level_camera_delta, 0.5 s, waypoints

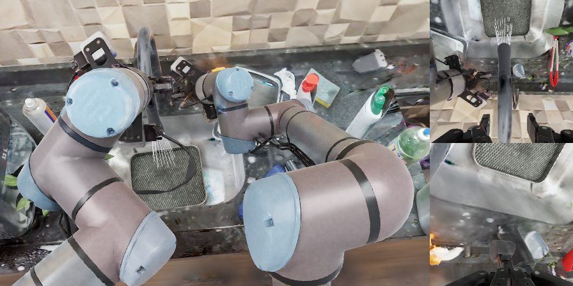R -100 887 594, -49 75 44, -84 -26 -48, 0. L -147 589 414, -6 77 64, -100 0 -9, 50. Camera 1003, 0 90 44, 100 0 0

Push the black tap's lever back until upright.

R500502504500500500500 L500500500500500500501
